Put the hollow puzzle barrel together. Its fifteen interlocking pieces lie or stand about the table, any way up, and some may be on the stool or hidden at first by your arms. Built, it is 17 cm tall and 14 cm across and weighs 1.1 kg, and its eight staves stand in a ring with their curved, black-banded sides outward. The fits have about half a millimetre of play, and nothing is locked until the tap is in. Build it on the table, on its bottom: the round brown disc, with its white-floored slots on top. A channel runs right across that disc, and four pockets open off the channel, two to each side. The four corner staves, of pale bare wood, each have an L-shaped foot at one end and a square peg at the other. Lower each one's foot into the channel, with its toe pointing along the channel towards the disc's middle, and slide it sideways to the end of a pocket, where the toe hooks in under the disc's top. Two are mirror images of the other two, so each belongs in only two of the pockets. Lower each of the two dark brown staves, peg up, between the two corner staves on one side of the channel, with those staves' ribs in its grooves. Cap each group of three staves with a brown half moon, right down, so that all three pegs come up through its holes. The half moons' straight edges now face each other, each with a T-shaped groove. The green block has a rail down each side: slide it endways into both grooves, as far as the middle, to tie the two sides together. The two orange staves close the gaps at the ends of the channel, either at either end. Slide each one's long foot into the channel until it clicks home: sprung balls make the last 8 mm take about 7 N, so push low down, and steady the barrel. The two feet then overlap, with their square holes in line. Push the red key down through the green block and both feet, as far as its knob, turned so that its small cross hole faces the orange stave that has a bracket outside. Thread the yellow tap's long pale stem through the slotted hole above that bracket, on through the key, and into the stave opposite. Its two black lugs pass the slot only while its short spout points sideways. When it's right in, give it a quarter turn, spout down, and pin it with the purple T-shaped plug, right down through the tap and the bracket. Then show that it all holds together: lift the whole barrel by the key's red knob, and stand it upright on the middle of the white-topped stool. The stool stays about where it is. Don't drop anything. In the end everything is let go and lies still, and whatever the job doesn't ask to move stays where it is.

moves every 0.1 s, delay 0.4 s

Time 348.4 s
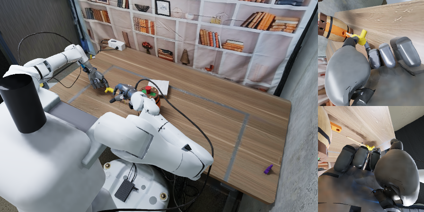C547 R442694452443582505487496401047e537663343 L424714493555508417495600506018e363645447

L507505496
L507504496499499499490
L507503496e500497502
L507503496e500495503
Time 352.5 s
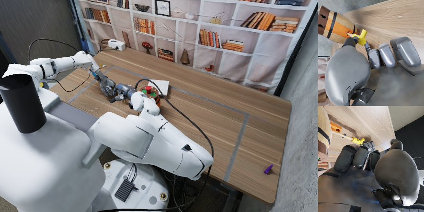C547 R442694452443582505487496401047e537663343 L442720485558501418497600499018e367644448

L505500496
hold
hold
hold
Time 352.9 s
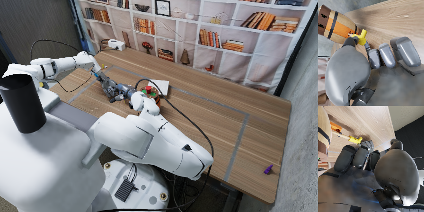C547 R442694452443582505487496401047e537663343 L446720483558500419498600499018e367644449

hold
L502500500
L504500499
L505500497501499500490
L506499496
L504500496
L504501497
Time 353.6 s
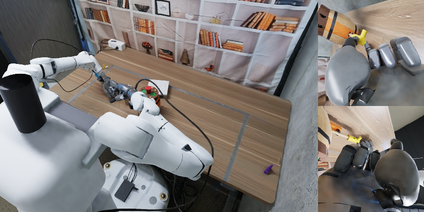C547 R442694452443582505487496401047e537663343 L446720483558501419497600499018e367644449

L506500497
L506500496
L505500497
L503500498
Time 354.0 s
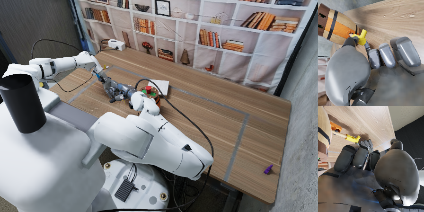C547 R442694452443582505487496401047e537663343 L448720482559502419497600500018e366644448

L502500499
L502500499
L502500499
hold
